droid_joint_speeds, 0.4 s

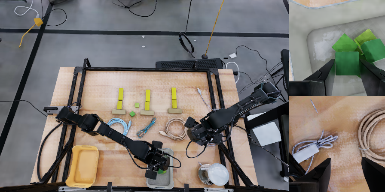R joints 29 75 55 -69 0 -31, -95 -277 129, 0 1 -100, 48 88 1, 37. L joints -24 144 124 -47 -5 -11, -235 -71 51, -10 -39 -91, -98 20 2, 27. Camera -298 11 1043, 41 0 -91, 2 -100 1

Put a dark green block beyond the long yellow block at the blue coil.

[0.00, 0.00, 0.00, 0.00, 0.00, 0.00, 0.54, -0.03, -0.41, -0.07, -0.34, -0.01, -0.03, 0.83]
